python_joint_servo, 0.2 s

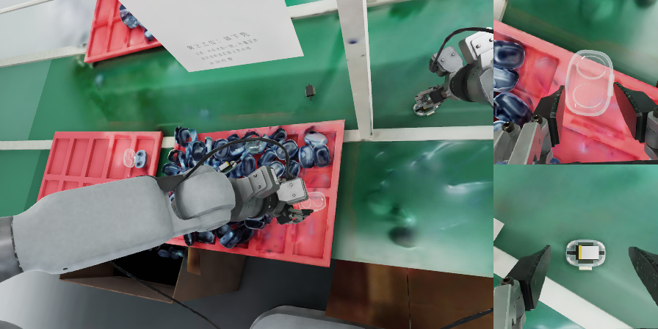R joints 55 59 -133 62 117 -23 -29, 700 -313 95, 40 23 -89, 50 -87 0, 70. L joints 104 79 -67 -111 -125 23 7, 419 -50 144, 15 -33 -93, -92 -40 -1, 43. Camera 304 -200 861, 25 38 -89, 11 -93 -36
right.servo_j([0.964, 1.035, -2.329, 1.080, 2.044, -0.399, -0.510])
right.gripper.move(0.070)
left.servo_j([1.817, 1.379, -1.176, -1.933, -2.186, 0.399, 0.121])
left.gripper.move(0.043)

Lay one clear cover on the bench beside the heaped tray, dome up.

left.servo_j([1.853, 1.429, -1.222, -1.929, -2.230, 0.363, 0.070])
left.gripper.move(0.029)
